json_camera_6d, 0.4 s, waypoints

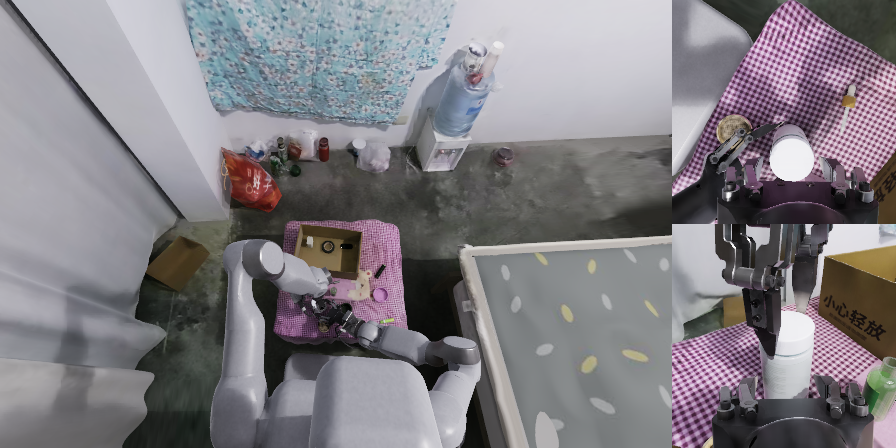R -82 363 1407, -73 -20 66, 56 -73 39, 63. L -77 331 1343, -2 46 89, -49 -78 39, 63. Camera 1446, 2 -46 -89
{"right": {"position": [-0.082, 0.363, 1.407], "rotation": [-0.400, -0.654, -0.643, 0.560, -0.729, 0.394], "gripper": 0.063}, "left": {"position": [-0.077, 0.331, 1.343], "rotation": [-0.874, 0.426, -0.233, -0.486, -0.782, 0.391], "gripper": 0.063}}

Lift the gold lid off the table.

{"right": {"position": [-0.042, 0.383, 1.373], "rotation": [-0.380, -0.646, -0.662, 0.558, -0.731, 0.393], "gripper": 0.064}, "left": {"position": [-0.080, 0.317, 1.319], "rotation": [-0.874, 0.427, -0.233, -0.486, -0.781, 0.391], "gripper": 0.064}}
